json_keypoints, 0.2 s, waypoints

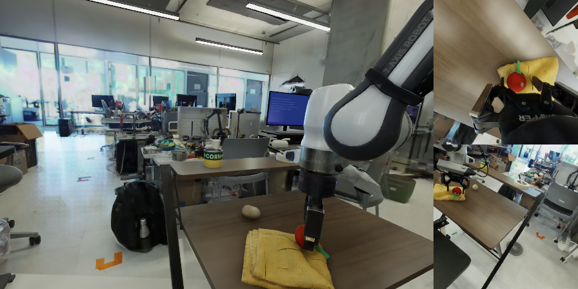R 574 122 42, -2 3 -100, -70 72 3, 76. Camera 252 505 335, 90 -39 -18, -38 -92 6
{"arm": {"points": [575.8, 118.9, 162.4, 607.2, 87.9, 40.9, 540.3, 156.8, 44.0]}}

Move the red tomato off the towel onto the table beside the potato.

{"arm": {"points": [580.6, 118.4, 160.7, 594.8, 103.8, 40.5, 564.5, 134.1, 40.9]}}
